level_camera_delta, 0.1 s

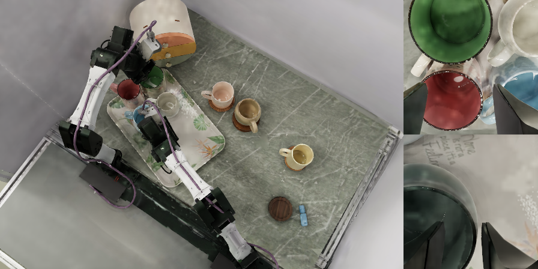R -127 1338 369, -7 79 61, 88 -24 41, 27. L -213 1200 562, 41 85 33, 61 1 -79, 49. Camera 1439, 0 96 26, 100 0 0

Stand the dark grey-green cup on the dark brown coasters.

R502513508503499502500 L500500500500500500501
